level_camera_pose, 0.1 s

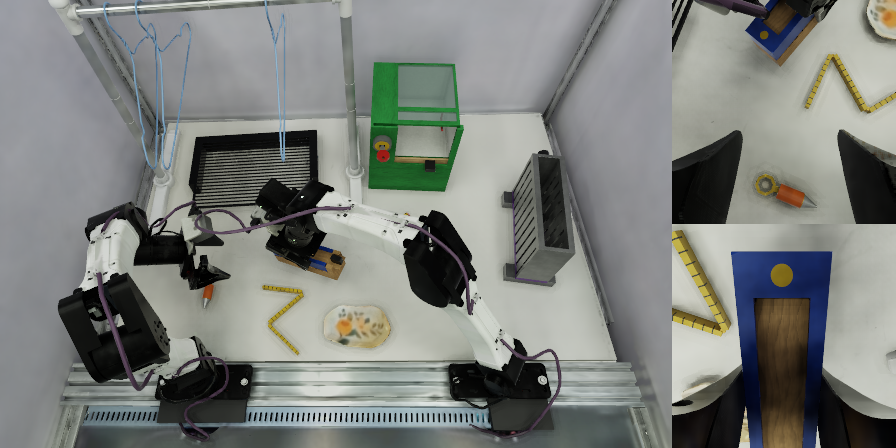R -104 897 435, -25 96 13, 43 -1 90, 46. L -278 833 405, 83 49 26, 30 -1 -95, 79. Camera 980, -4 87 50, 100 4 0
R474724359475596513543499590046 L430708351583549526530499405079

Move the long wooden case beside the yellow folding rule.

R465722361461592504515502599000 L431708351583549526530499405080
